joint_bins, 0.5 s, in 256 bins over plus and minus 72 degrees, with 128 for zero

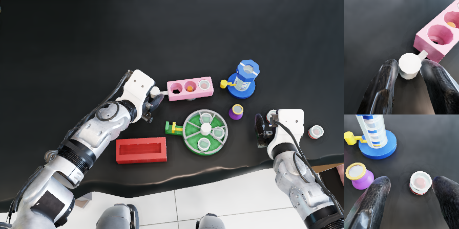R joints -18 -53 37 5 62 10 -19, 352 -210 46, 85 6 -53, 7 -100 -2, 43. L joints -38 23 -36 32 -35 22 -7, 396 66 32, 69 -42 -59, -52 -85 0, 22. Camera 91 -8 723, 35 3 -94, 9 -100 0

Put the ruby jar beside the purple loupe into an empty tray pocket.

128 128 128 128 128 128 128 160 128 128 128 128 128 128 128 0
